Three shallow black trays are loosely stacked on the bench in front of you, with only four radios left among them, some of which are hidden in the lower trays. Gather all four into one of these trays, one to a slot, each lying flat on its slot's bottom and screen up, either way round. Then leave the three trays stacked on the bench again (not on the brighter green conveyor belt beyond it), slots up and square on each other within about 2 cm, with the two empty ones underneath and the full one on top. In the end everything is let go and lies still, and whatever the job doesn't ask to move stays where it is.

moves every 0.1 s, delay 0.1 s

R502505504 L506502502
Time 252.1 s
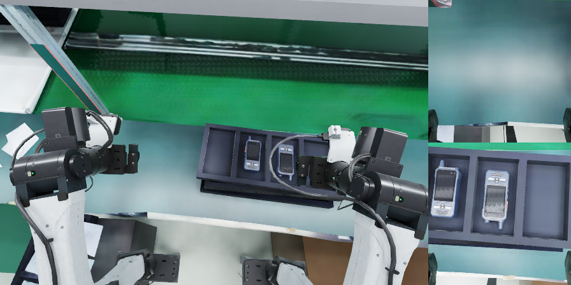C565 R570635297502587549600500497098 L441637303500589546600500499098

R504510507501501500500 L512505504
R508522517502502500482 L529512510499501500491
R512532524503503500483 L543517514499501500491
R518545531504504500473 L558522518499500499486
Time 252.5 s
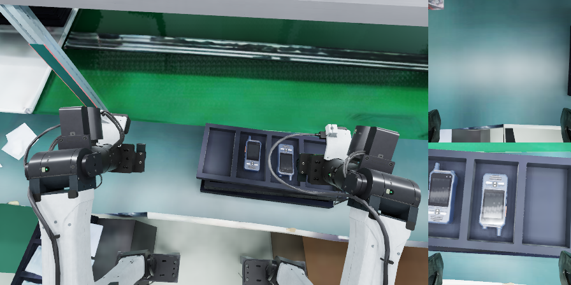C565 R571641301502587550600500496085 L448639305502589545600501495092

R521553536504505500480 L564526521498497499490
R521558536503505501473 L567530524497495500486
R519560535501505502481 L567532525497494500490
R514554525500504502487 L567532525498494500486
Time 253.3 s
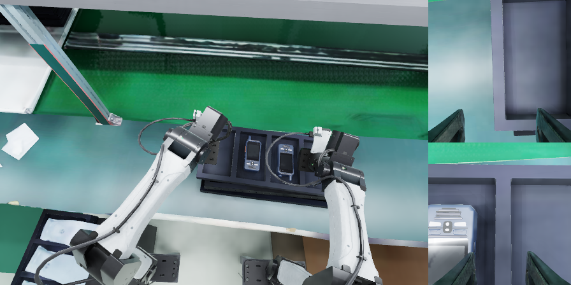C565 R582674319507583555599498490040 L498661318503593538599502486054

R501504501 L571517530503498498490
R501500502 L556522524503497498492
R501500503 L541526518503497498500
R501500503 L522522511503497499500
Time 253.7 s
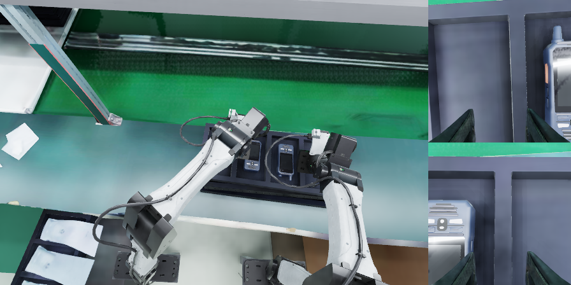C565 R582676319507584554599499490040 L520671325504593537599502485040

R501500503 L512516507503498499500
R501500502 L504509503
R501500502 L500508499
R501500502 L501504499
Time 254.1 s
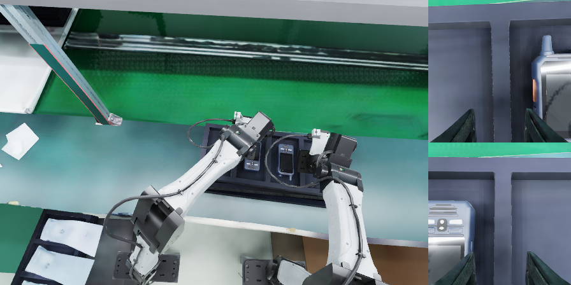C565 R582676319507584554599499490040 L524676327505592539599501487039

R500500503 L501502500
R500500503 L502502500
L502502500
L502502500
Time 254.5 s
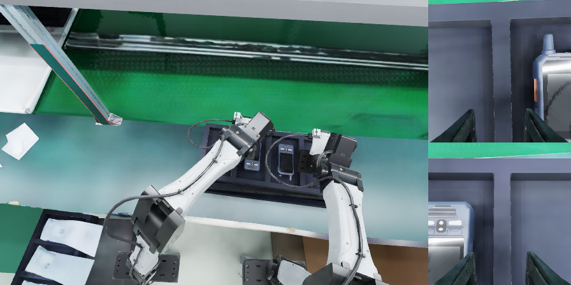C565 R582676319507583555599499489040 L524676327504592539599501487039

L502502500
L502502500
L501502500
L501502500
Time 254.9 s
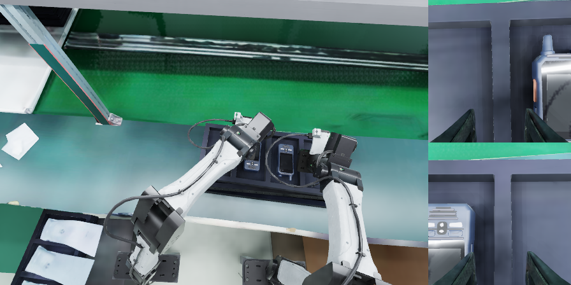C565 R582676319507583555599500489040 L524676327504592540599501487039

L500503500
L500503500
R502504499 L500508499
R503509498 L500513498
R502521496 L500524496
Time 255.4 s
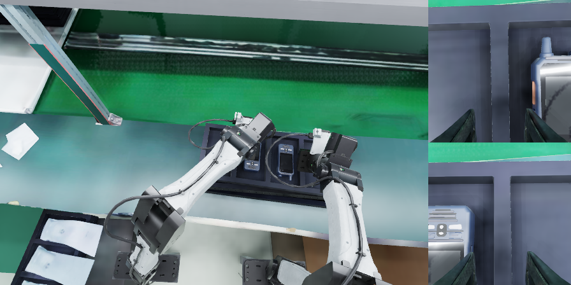C565 R583677320507583556599500488040 L524677328504591541599501487039

R501530495 L500530496
R500531495 L499529496
R499528496 L498525497
R499520498 L499519498
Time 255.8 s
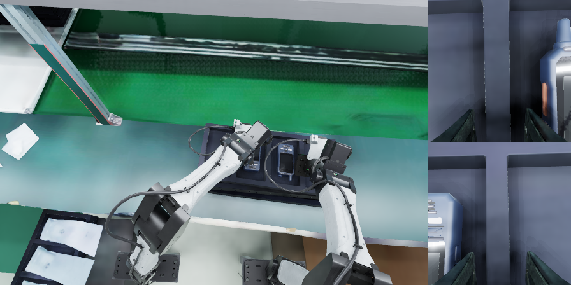C565 R583686319507583556599501487040 L525687327504591540599501487039

R499516498 L499517498
R497514496498499500495 L499516497
R496512496497499500495 L499516496
R496512495497498500464 L499516496497500501462
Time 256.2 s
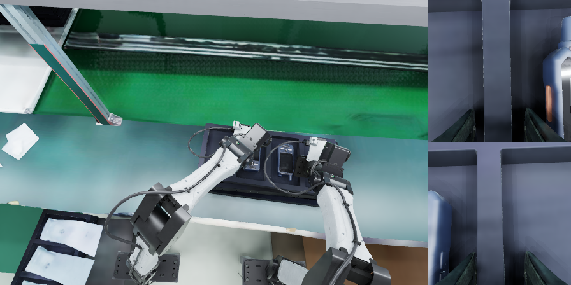C565 R585688319508581558599500486036 L525688327505591542599500487039

R495511495497498501466 L499515496497500501462
R498509493496500500486 L497516495496500502485
R498510493496500500485 L497516494495500501485
R499510493496500500485 L498516494495500501484
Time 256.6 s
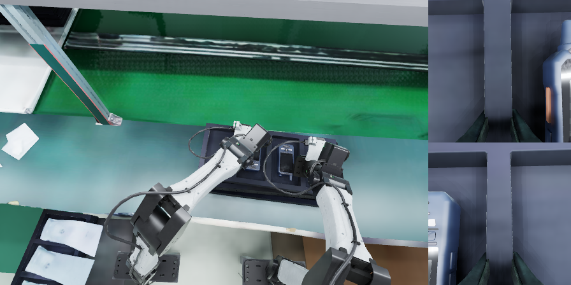C565 R583688320507581559599501488017 L525688328505590544599500488016

R499510493496500500490 L498516494495500501490
R500493496497500499490 L500500497496500500490
R501477500499500499490 L501485499497500500490
R500461501 L502469500
R500448504 L501457504
R480443504504500498490 L480453503503500498490
R461440506507499496490 L461452504505499497490
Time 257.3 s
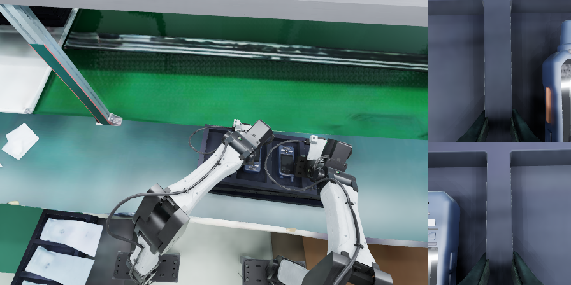C565 R582684317505586551599502488017 L524683325503593536599502488017

R435448504509499498490 L435459499506499498490
R419457502510498499490 L419467495507498499490
R415466498508498498490 L415476492505498499490
R417472494506499498490 L416483491504500499490
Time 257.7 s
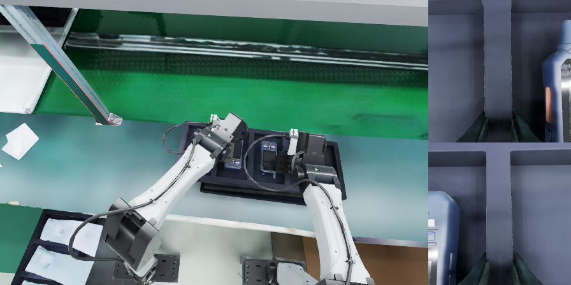C565 R561677317504586551600501490017 L503675323502593537600502491017

R419474493506500498490 L419486492504500498490
R419473496508500498490 L419484493505500498490
R418475498508499498490 L417484494505499499490
R417476497507499498490 L417486493505500499490
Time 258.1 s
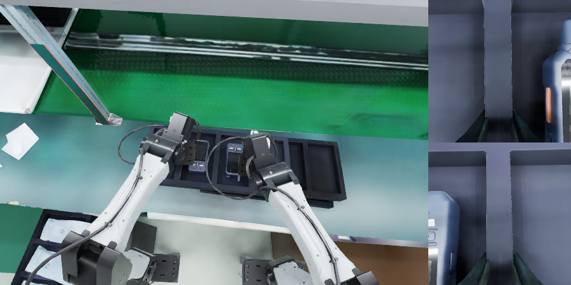C565 R532676315503586551600501492017 L474675320501593536600501493017

R418477497507499498490 L418487493505500499490
R418477497508499498490 L418486493506500499490
R418478496508499498490 L419485493506500499490
R418479495508499498490 L419485491506500499490
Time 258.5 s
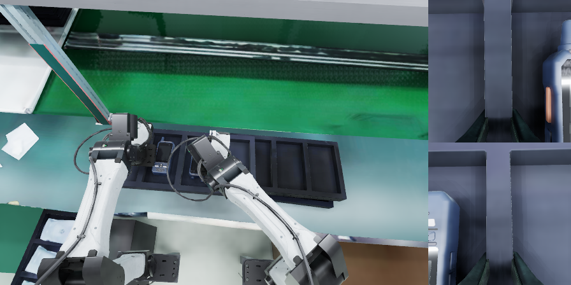C565 R503675314502586551600500494017 L445674317501594535600500495017

R417480495508499499490 L419485492506500499490
R418481497508500499490 L419484496506501500490
R421481498509501500490 L422482500507502501490
R423480498510501500490 L424481501508502501490
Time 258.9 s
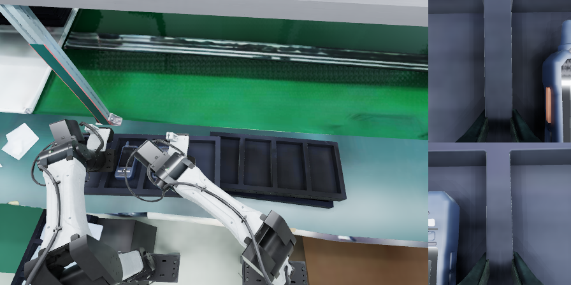C565 R475676312502587549600499499017 L416676313501594533600499500017

R442495500510501500490 L443495503508502501490
R459511501510501501490 L460509505508502502490
R482525502509502500490 L481524506507502501490
R495532503508501498490 L495535506507502498490
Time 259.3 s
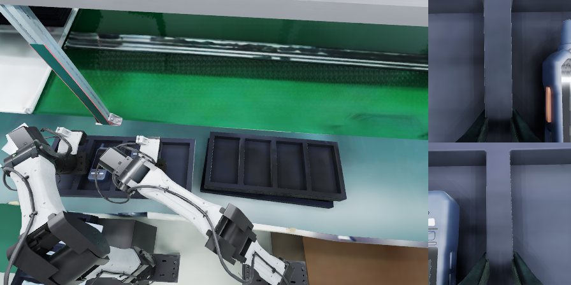C565 R455681312500586551600501499017 L397680312499593536600501499017

R501538500506500497490 L502543502504501497490
R504538498505500496490 L505544501503501497490
R504529499505500497490 L504534501504501497490
R503522500505500497490 L503526502504501497490
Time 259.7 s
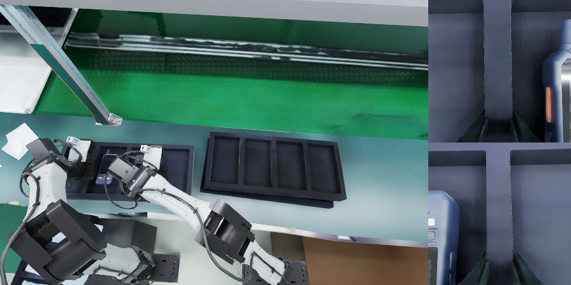C565 R455698312500585552600501499017 L396697313499593537600501499017

R501521501506500497490 L502524504504501498490
R501523502506500497490 L501526504504501498490
R501519502505500497490 L501521503504501498490
R501514500504500498490 L501515501502501498490
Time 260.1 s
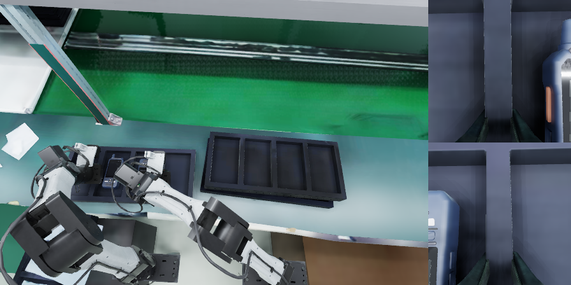C565 R455707312501584554600500498017 L396706313500592539600500499017

R501512499 L501513500
R501511498 L501511498
R501509497499499497514 L501510497499500498514
R501509497499499497514 L501510497498500498514
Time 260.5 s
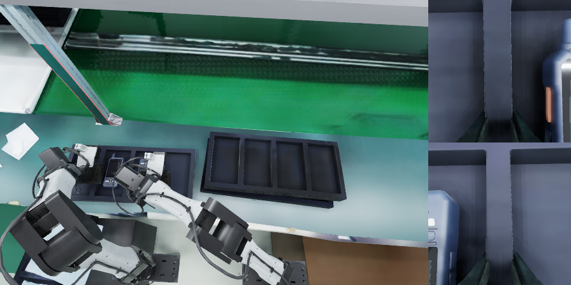C565 R455708312501582557600500498017 L396707314501591542600500498017

R501509497499499498512 L501510497498500498512
R500507497 L503508497
R500507497 L503508497
R500507497 L503508497
R498502496 L502503497
R496497496 L500498496
R497496497 L500497497
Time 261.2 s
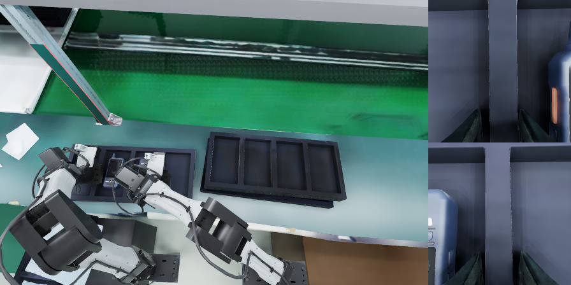C565 R455708312501582557600500498030 L395708314500591541600501499029

R496496499 L498497499
R496496499 L498497501
R496496500 L498497501
R496497500 L498497501
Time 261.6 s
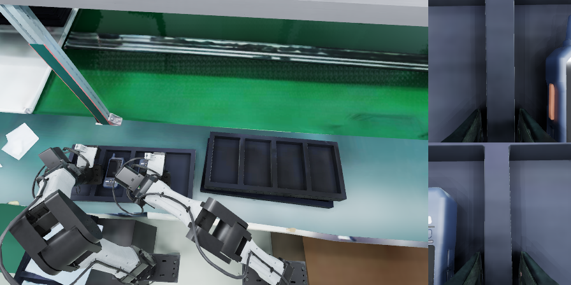C565 R455708312501583556600499498030 L396708313501592540600500499030

R496496500 L497497501
R496496499 L497497501
R496497500 L498497501
R496497500 L498497501
R496497500 L498497501
R497497500 L498497501
R497497500 L498497501
R497497500 L498497501
R496497500 L498497502
R497497500 L498498502
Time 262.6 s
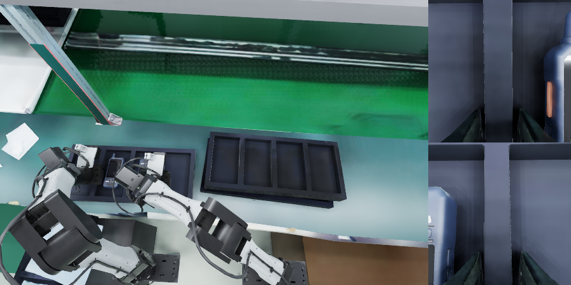C565 R455708312502583556600499498030 L396708313502592539600499499030

R497497500 L498498502
R497497500 L498498502
R494486502502500501500 L495489505503500502500
R490474503503500503500 L492479508505500503500
R490466504503500504500 L493473508504500503500
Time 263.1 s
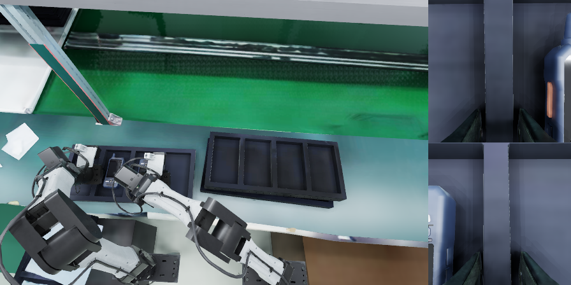C565 R455707312503583555600498498030 L396707313502592539600499499030

R491461503504500504500 L494468506504500503500
R493452502503500503500 L496460504504500502500
R494441502503500503500 L496452504504500503500
R482434503508500505500 L491442504506500504500
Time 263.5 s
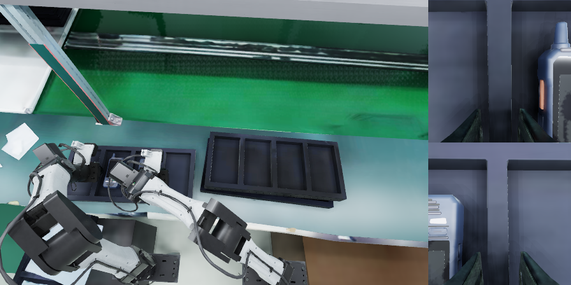C565 R455700312505584553600496498030 L396702313504593537600497499030

R473435502511499505500 L488437502506500504500
R464451501516499504511 L482444498506501504511
R462473500518500501511 L477451497506501504511
R473499500515501497516 L481481496505502503516
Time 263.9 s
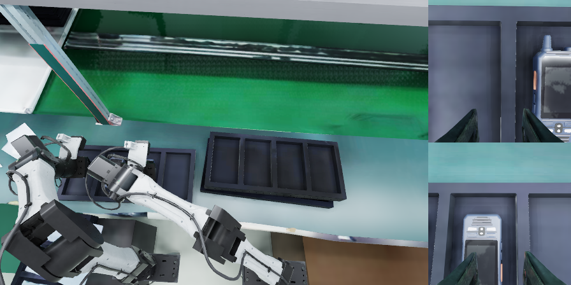C565 R445683312498580560600501501038 L392687312503593536600497500038

R483509502513502497511 L487509498504502503512
R494519505510503498516 L496524499503503501516
R497524508508503501511 L505531497500502497511
R505523504506502498516 L506524497500502497516
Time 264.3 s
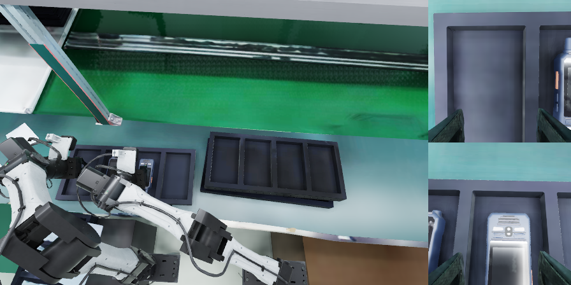C565 R437690312499574567600500502060 L386688312499592540600501500059

R508515502504502497511 L505516499501501498512
R506498502505502499505 L505509499502501498506
R503490503505501500500 L505507499
R504489503505501500500 L505505499
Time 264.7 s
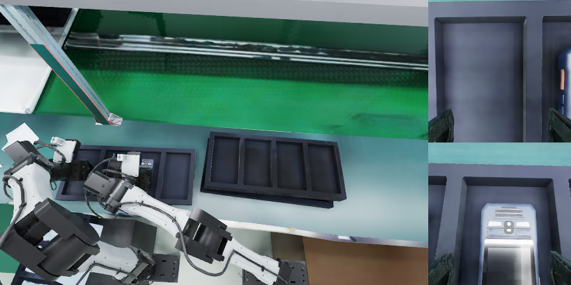C565 R438698312501574567600498501073 L387692311500592539600500499073

R503488503505501500500 L504505499
R504487502505501499500 L504505499
R503486503505501500500 L504505499
R503485503505501500500 L504505499
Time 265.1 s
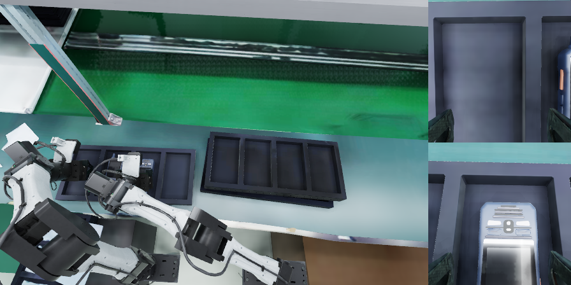C565 R438699312501574567600498501073 L387692311500592540600500499073

R503486503505501500500 L504505499
R503486503505501500500 L504503498
R503486502505501500500 L502501499
R503486503505501500500
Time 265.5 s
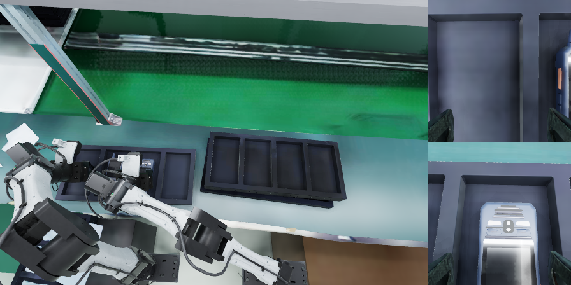C565 R438699312501574567600498501073 L388693311502592540600498499073

R503486502505501500500
R503486503505501500500
R505489503504502500500
R507492504504502500500
R510502507505503500500
R513509509505503500500
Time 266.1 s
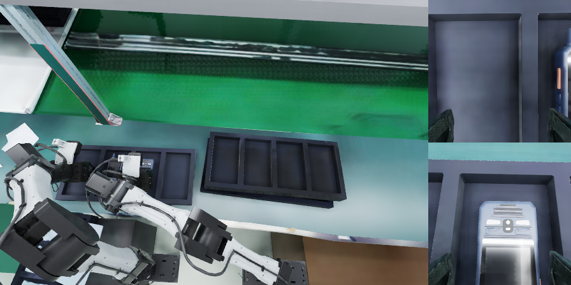C565 R439700311501574567600498501073 L388693311502592540600498498073

R512511507505503500500
R510510507505503500500
R508505507505502500500
R507510506503502500500
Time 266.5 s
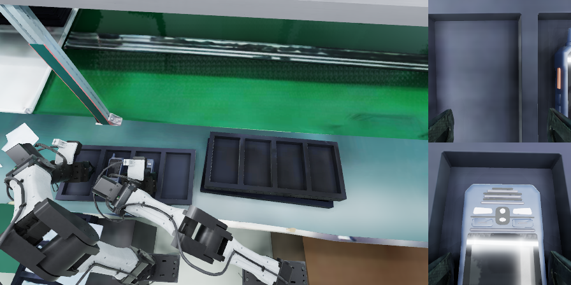C565 R440707311501573568600498500073 L388693311502592540600498498073

R507513506503502499500
R507517506502502498500
R508517505502502498494
R508517504501502497494
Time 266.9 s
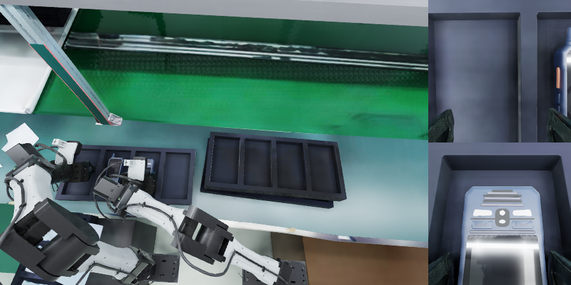C565 R439707312500572569600500500071 L388693311502591540600498498073

R510517504501502497460
R510516503500502496460
R509515502500501497460
R508515502499501497460
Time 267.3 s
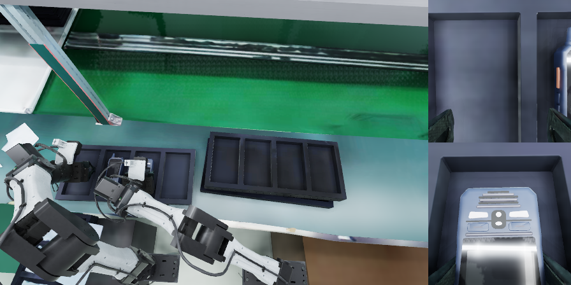C565 R440708313500571570600500499054 L388693311502591540600498498073

R509515502499501497460
R504493504500501499490
R501470505501501500490
R500450506
R498432508503501503490
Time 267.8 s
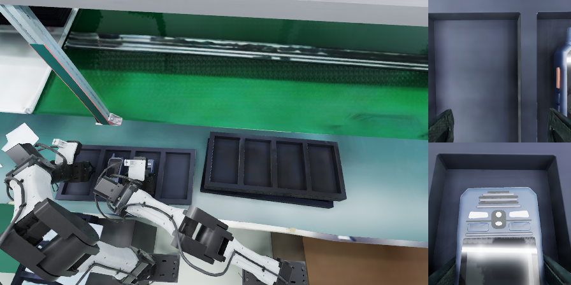C565 R441706311503573568600497500054 L388693311502591540600498498073

R517423511505502506490
R539421513506502506490
R567428513505502504490
R580431515507502504490
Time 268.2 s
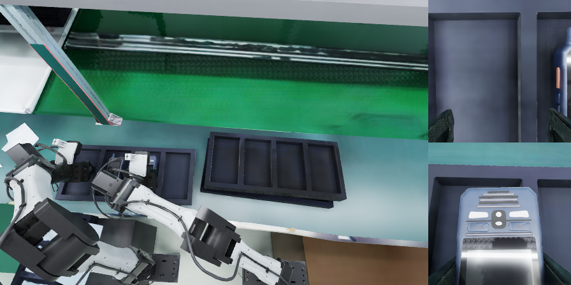C565 R448694312504575566600496499054 L388693311502591540600498498073

R588443512506501502490
R589455508505500500490
R589464506504499499490
R588468506504498499490
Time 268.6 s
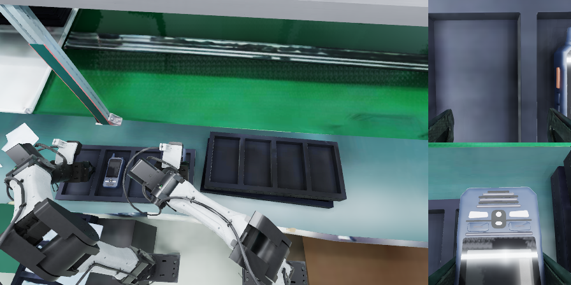C565 R477681314504574567600499495054 L388693311502591540600498498073

R588470506504498499490
R586472505505498499490
R585476504504497499490
R584479504504496499490
